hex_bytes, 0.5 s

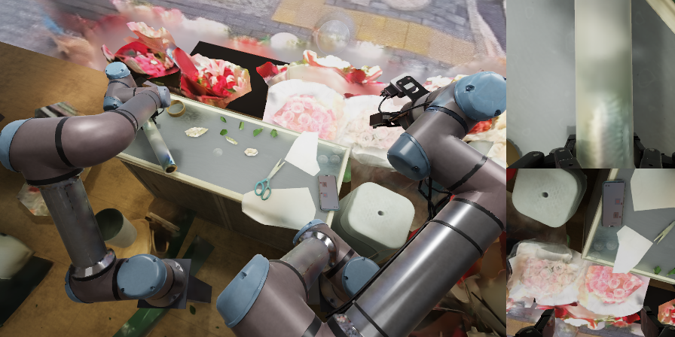R 359 603 447, 1 88 48, -100 -1 4, 87. L -499 996 753, 0 100 -1, -86 -1 -51, 57. Camera 1033, -2 89 46, 100 2 0

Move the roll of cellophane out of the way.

80080080080080080001680A7F784B8027F77FB9A8
